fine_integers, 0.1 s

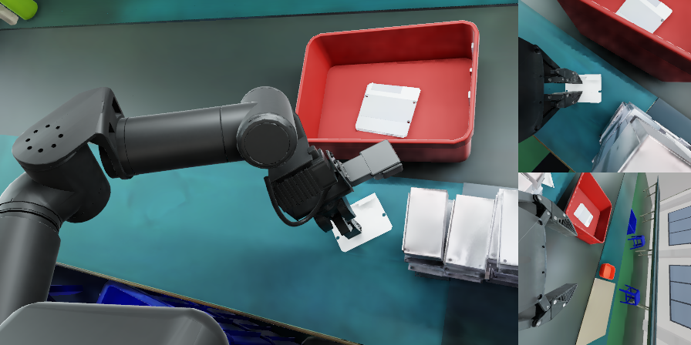R 483 -324 208, 78 23 -59, 28 -96 -1, 108. L 331 31 15, -2 -2 -100, -86 -51 2, 20. Camera 145 -202 854, 28 44 -85, 14 -90 -41
48256,-32423,20771,-26612,-3724,-13529,10800,33061,3063,1523,27062,-15466,-98,2026

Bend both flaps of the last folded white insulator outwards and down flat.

48256,-32423,20771,-26612,-3724,-13529,10800,32615,3004,1321,27443,-15834,241,2142
